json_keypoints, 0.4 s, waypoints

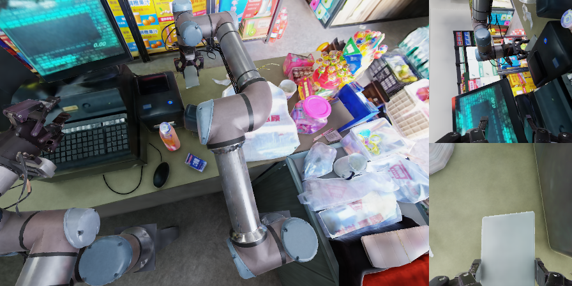R 772 24 74, -18 -2 -98, -12 99 0, 67. L 368 341 412, 93 -26 -27, -23 19 -96, 49. Camera 83 -11 812, 38 -7 -92, -9 -100 4
{"right": {"points": [793.8, 26.0, 192.4, 777.4, -19.7, 74.3, 766.7, 67.1, 74.5]}, "left": {"points": [256.7, 371.9, 444.6, 360.2, 347.7, 379.3, 375.9, 334.9, 444.9]}}

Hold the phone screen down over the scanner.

{"right": {"points": [794.0, 25.8, 205.7, 775.3, 0.1, 87.6, 769.6, 47.3, 87.8]}, "left": {"points": [255.0, 370.2, 440.0, 360.8, 345.6, 378.6, 375.3, 337.5, 445.2]}}
